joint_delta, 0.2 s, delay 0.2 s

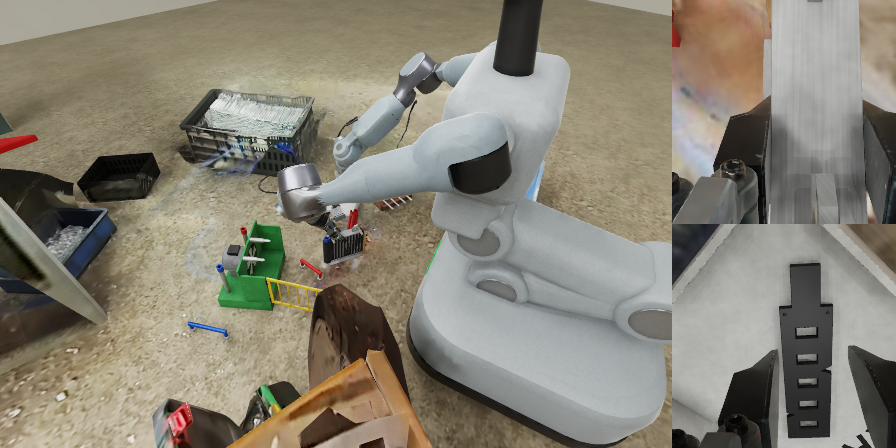R joints 0 59 -82 67 -24 -3 -49, 494 -237 71, 16 -14 -98, 62 79 -1, 30. L joints -2 -74 88 -55 -28 -17 50, 373 -28 108, -36 -44 -82, -77 63 0, 29. Camera -36 773 1090, 34 -62 -71, -88 -48 0

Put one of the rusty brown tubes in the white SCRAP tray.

R521473505550504485482499 L500500500500500500500471
